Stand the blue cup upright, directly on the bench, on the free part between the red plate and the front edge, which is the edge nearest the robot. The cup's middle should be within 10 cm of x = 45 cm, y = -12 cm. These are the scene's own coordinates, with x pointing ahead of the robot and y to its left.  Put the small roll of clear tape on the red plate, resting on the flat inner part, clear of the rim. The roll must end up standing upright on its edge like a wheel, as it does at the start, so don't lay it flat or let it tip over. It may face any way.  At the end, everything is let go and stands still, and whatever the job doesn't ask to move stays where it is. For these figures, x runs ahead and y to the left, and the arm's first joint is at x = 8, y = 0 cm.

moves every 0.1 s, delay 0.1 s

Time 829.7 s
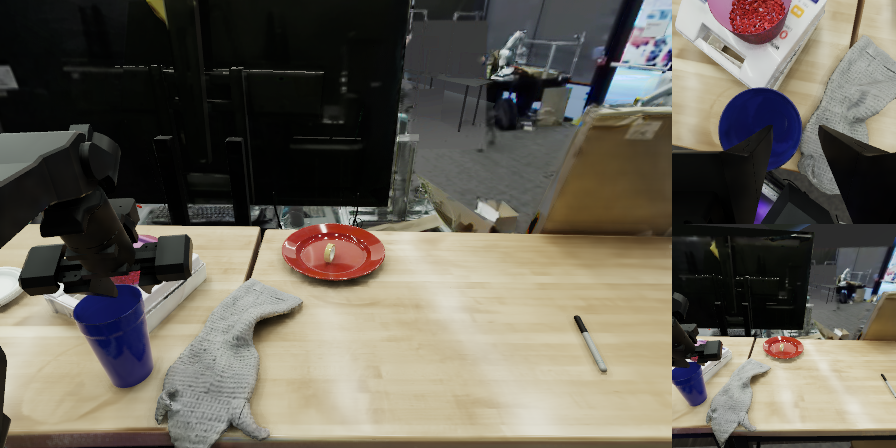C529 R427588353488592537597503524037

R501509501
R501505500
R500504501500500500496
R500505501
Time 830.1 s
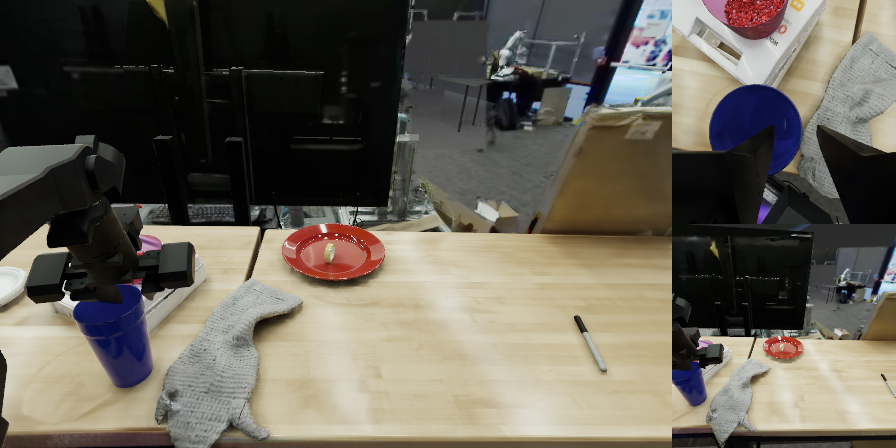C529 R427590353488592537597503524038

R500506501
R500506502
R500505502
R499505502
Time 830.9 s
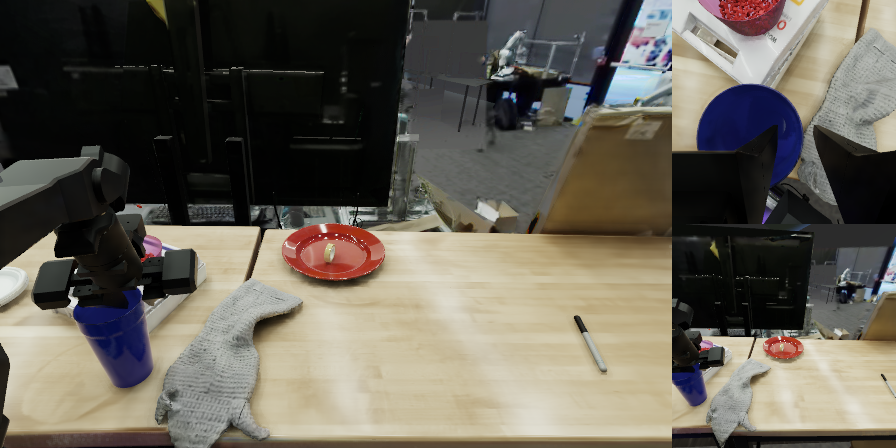C529 R427594354488592537597503524032

R499504502
R499505502500501500496
R500505501
R500505501
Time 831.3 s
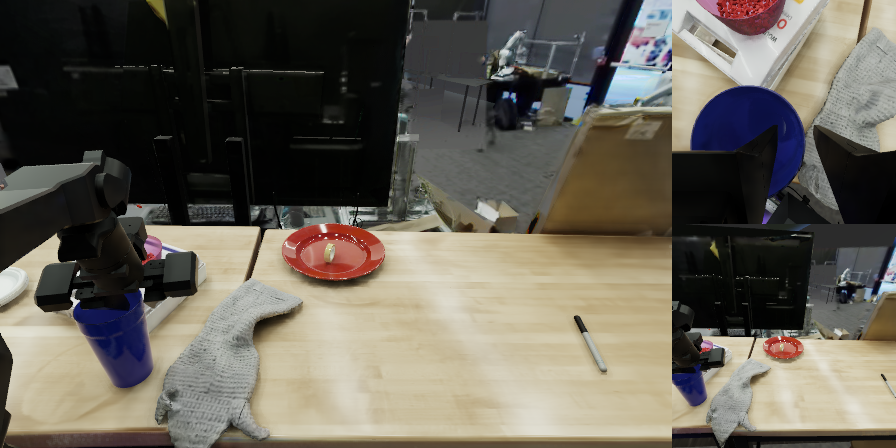C529 R427596355488592538597503524026

R499504502
R500503501500500500473
R500501501500500500473
R500500500500500500486
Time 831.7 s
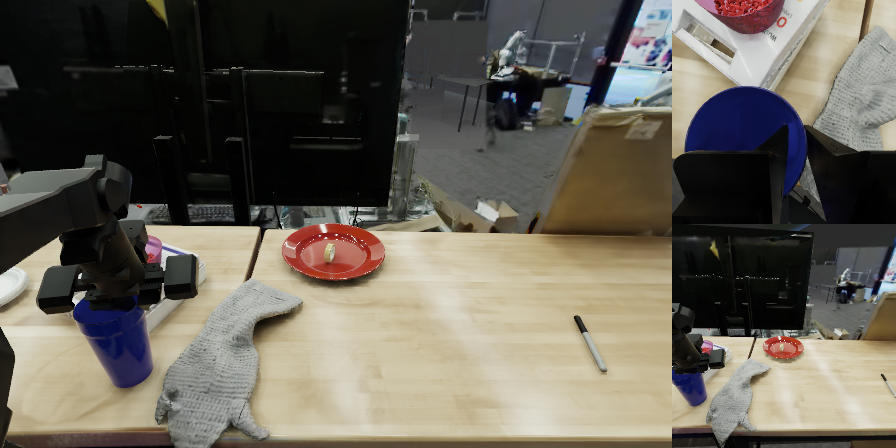C529 R427597355488592538597503524008

hold
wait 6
R502488500
R504476500
R513465500
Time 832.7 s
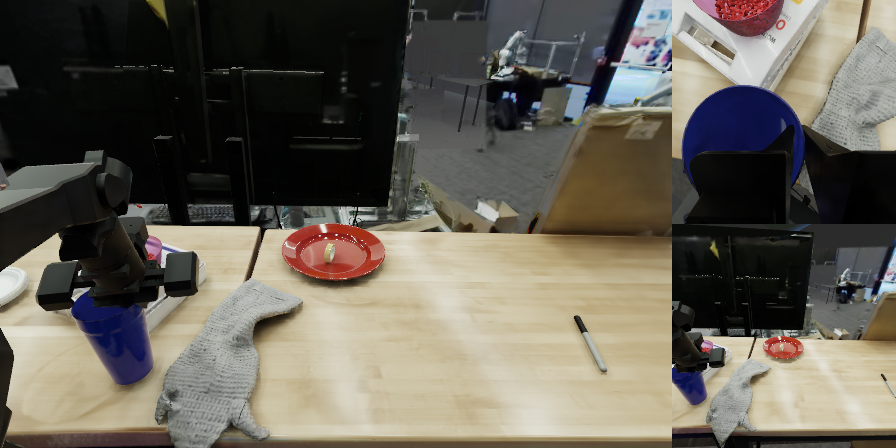C529 R428592356488592538597503523004

R521459501
R528457501
R531458500
R532460501
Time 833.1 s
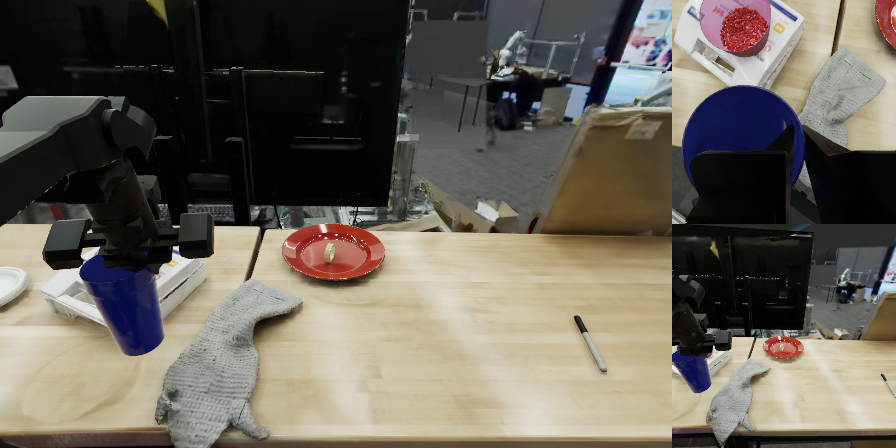C529 R438576356488592538597504523004

R532460501
R519477500
R506492500
hold
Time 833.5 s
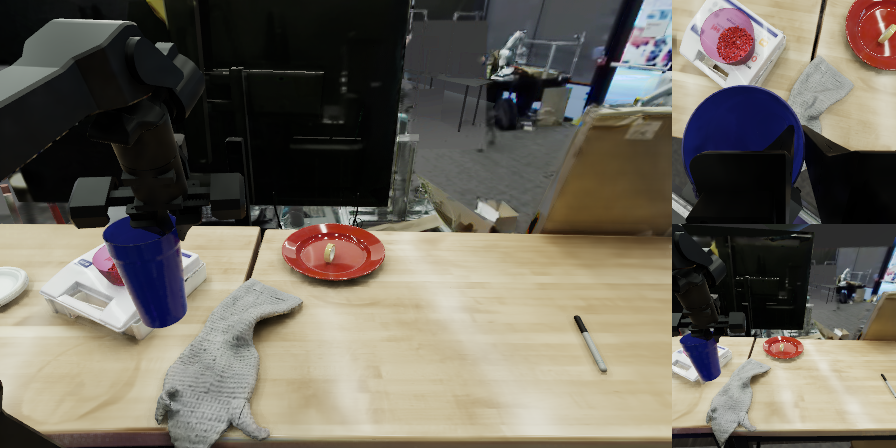C529 R446565356487592538597504524004

hold
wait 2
R507503504500504500496
R525510515499513500496
R550519525499525500496
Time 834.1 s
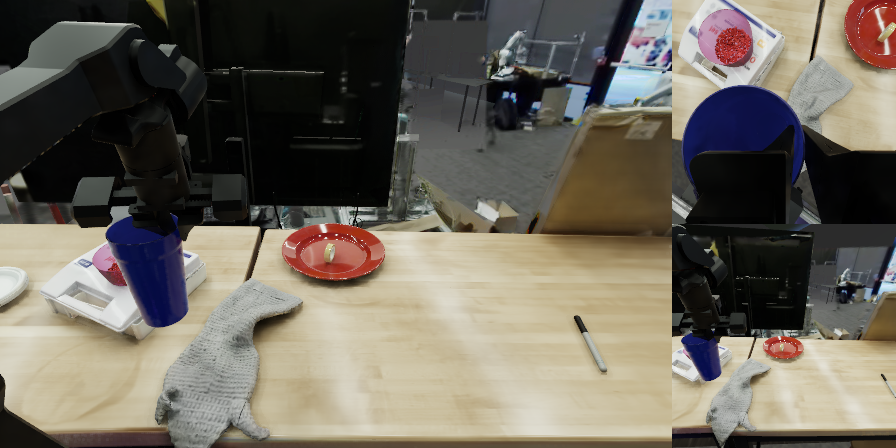C529 R449567359489592538598505517004

R576528529499536499496
R595535523500543499496
R605540510500545500496
R605540494500544500496
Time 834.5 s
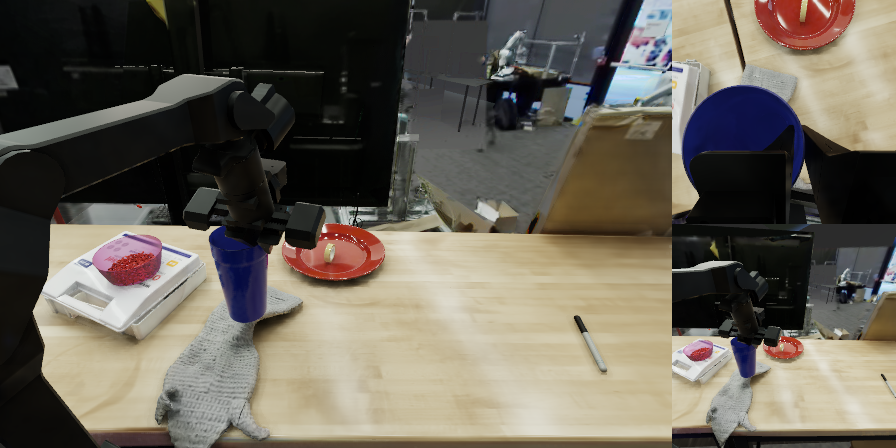C529 R485581368512592537592504462004

R594538482500540500496
R574531478501532500496
R545519483501520500496
R518508492500508500496
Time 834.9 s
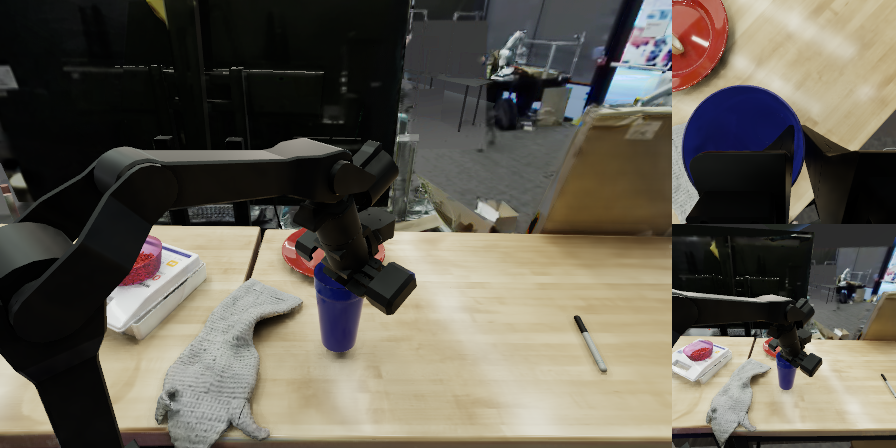C529 R513593361527592529568503427004

R503501498
hold
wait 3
R500502500
R500504500
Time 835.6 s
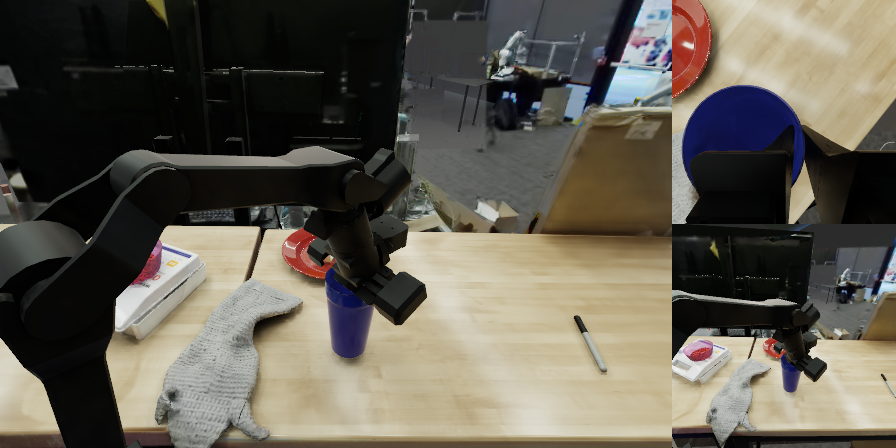C529 R516594360527592527565503424004

R500505500
R500503500
R499504500
R500504500
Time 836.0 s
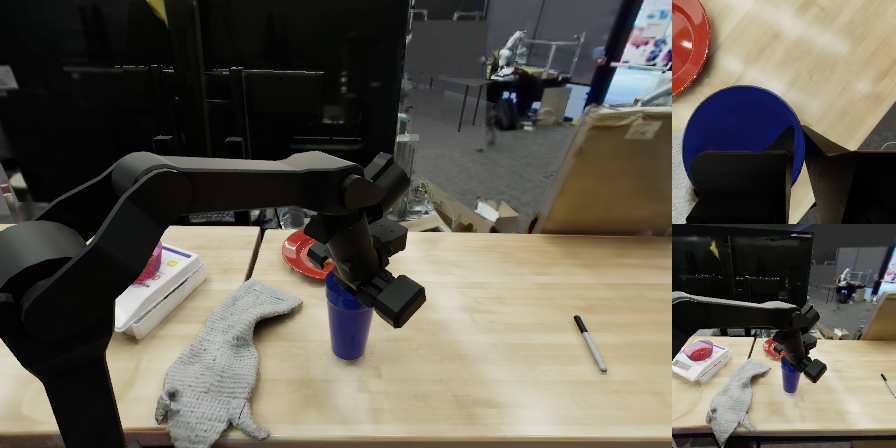C529 R516595360527592528565503424004

R500505500
R500503500
R499504500
R499505500
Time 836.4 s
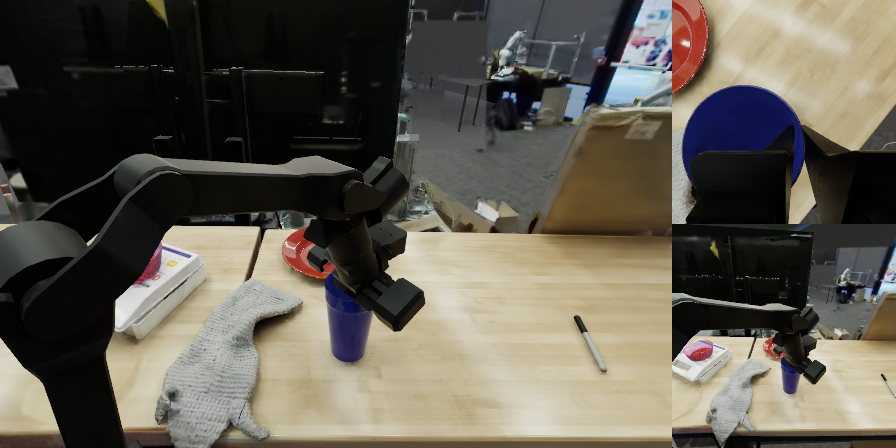C529 R516597360527592528565503424004

R499505500
R500504499
R500500500
hold
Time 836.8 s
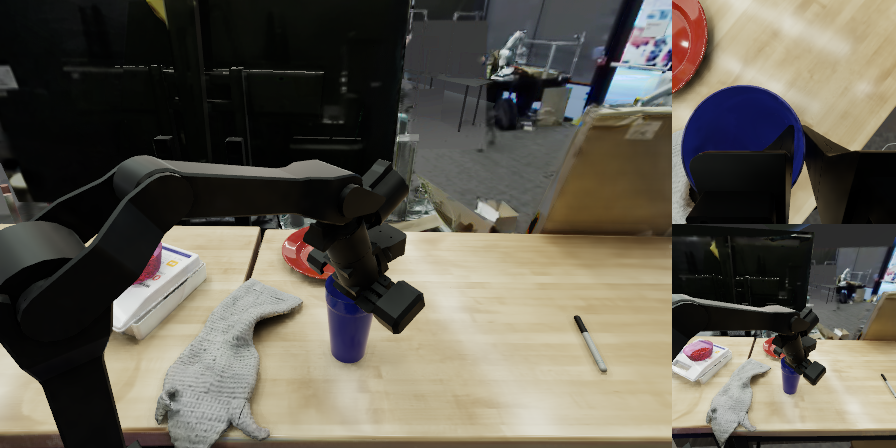C529 R516597360528592528565503424004

hold
hold
hold
R501501500500500500536
R501501500500500500536
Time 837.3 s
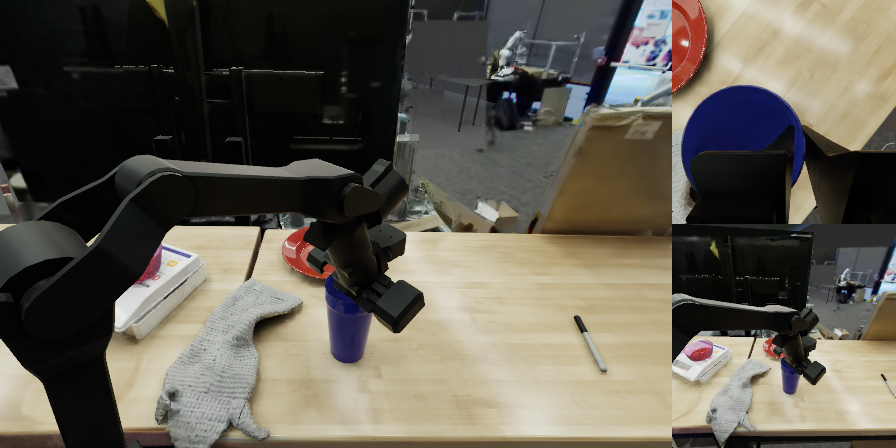C529 R516597360528592528565503424007

R500500500500500500529
R500500500500500500508
hold
hold
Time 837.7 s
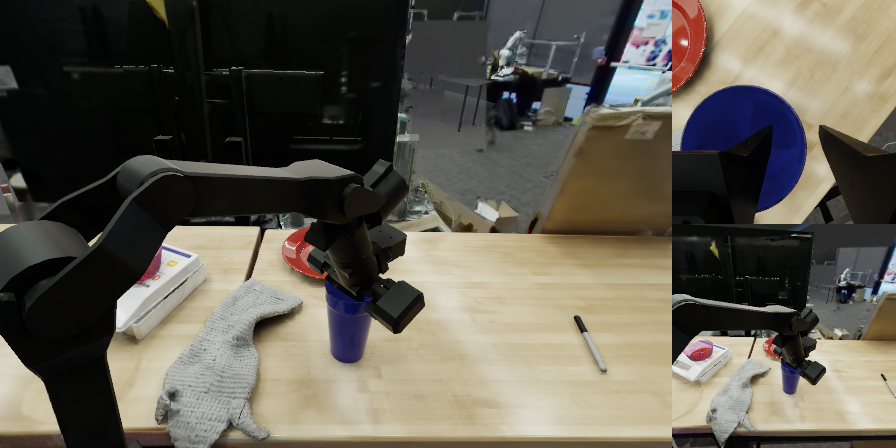C529 R516598360528592528565503424040

hold
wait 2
R497492497
R494485494
R492476492
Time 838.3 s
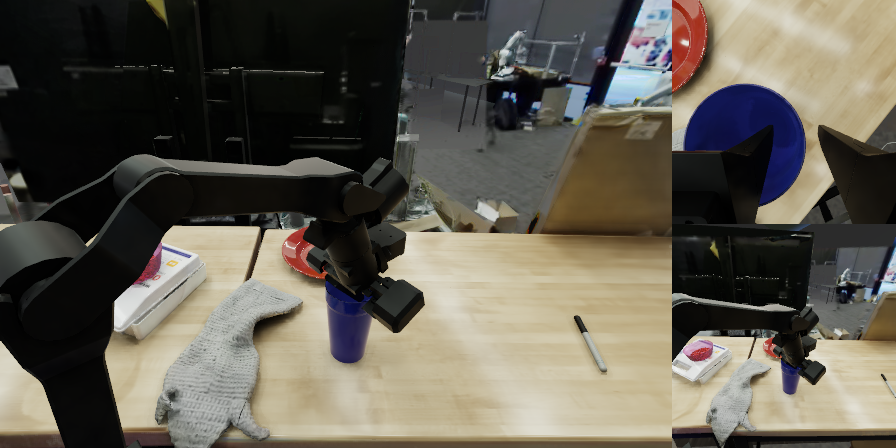C529 R515595359528592528565503424040

R491471491
R489467489
R488466488
R492479493
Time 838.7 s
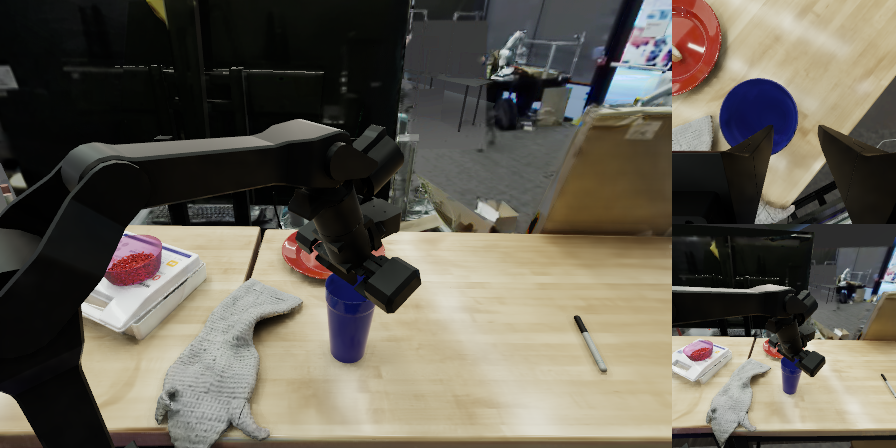C529 R511584356528592528565503424040

R497493498
hold
hold
hold
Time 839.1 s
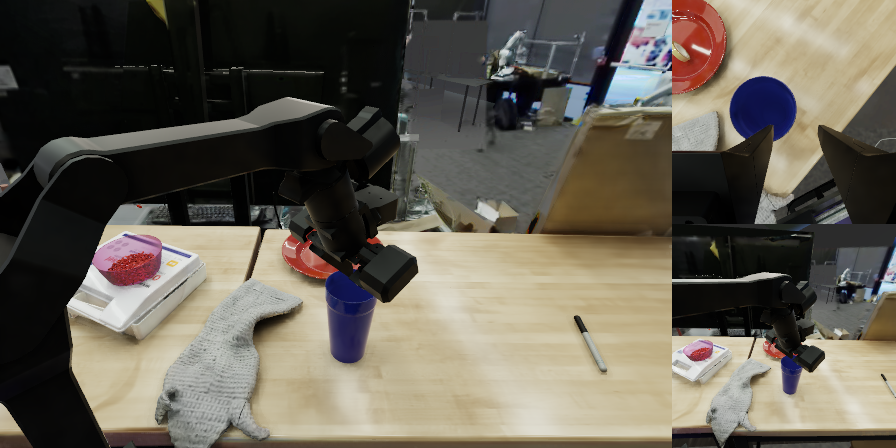C529 R510580355528592528566503425040

hold
hold
hold
hold
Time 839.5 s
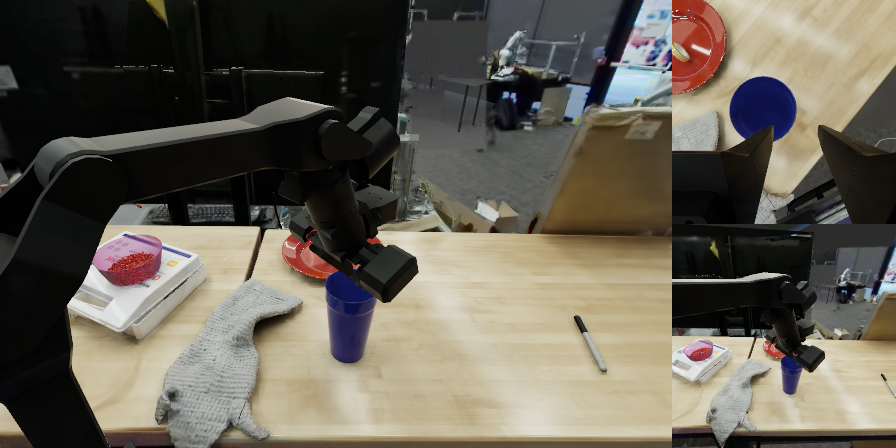C529 R510580355528592528566503425040

hold
hold
hold
hold
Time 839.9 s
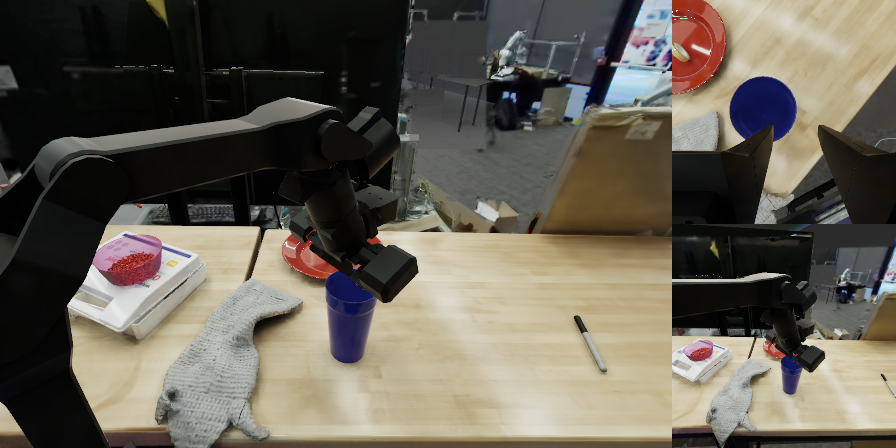C529 R510580355528592528566503425040

hold
hold
hold
hold
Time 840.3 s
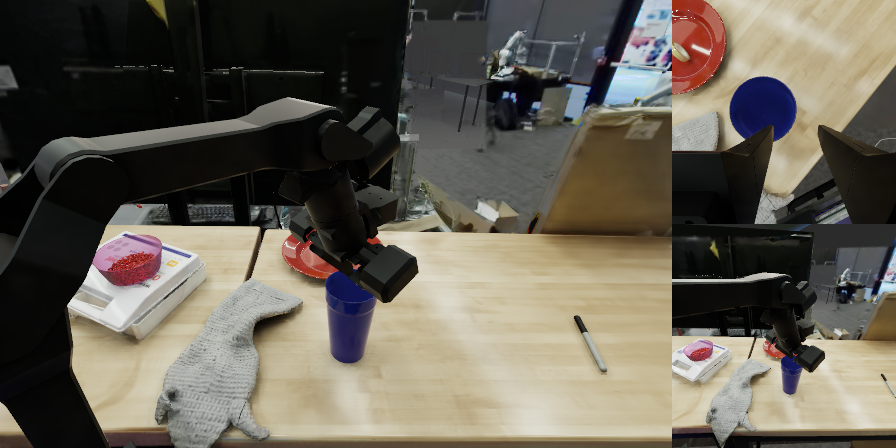C529 R510580355528592528566503425040

done
